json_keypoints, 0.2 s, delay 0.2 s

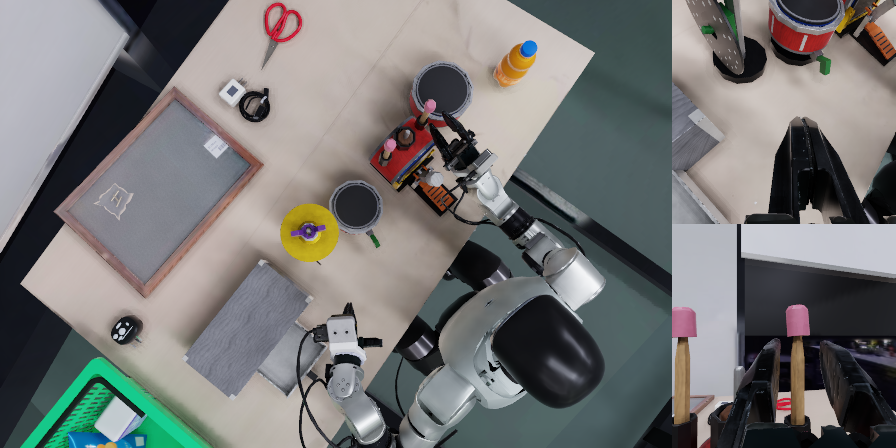R 346 -179 214, 85 4 53, 4 -100 0, 30. L 196 172 132, 57 -57 -60, -59 -79 19, 0. Camera 257 149 1194, 7 -6 -100, -66 -75 0
{"right": {"points": [244.5, -183.6, 150.6, 345.2, -153.9, 213.7, 347.5, -203.5, 213.9]}, "left": {"points": [127.7, 239.8, 203.5, 189.9, 164.0, 133.5, 201.6, 179.7, 129.7]}}

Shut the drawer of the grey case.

{"right": {"points": [244.5, -183.6, 150.7, 345.3, -153.9, 213.8, 347.5, -203.8, 214.0]}, "left": {"points": [38.7, 279.9, 154.3, 134.2, 251.8, 86.6, 136.9, 271.6, 85.2]}}
